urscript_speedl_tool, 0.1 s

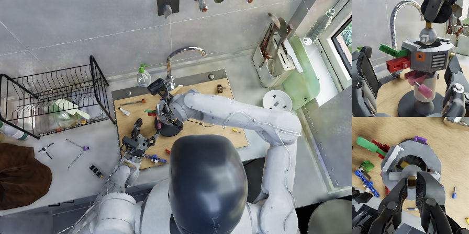R -46 979 385, -32 88 35, 76 2 65, 10. L -124 1030 318, 45 -35 82, 88 0 -48, 88. Camera 1243, -1 95 32, 100 1 0

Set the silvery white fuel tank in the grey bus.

speedl(in_tool([-0.013, -0.006, 0.028, 0.05, -0.01, -0.10]), a=5) # right
rq_move(255) # right
speedl(in_tool([0.000, 0.000, 0.000, 0.00, 0.00, 0.00]), a=5) # left
rq_move(70) # left
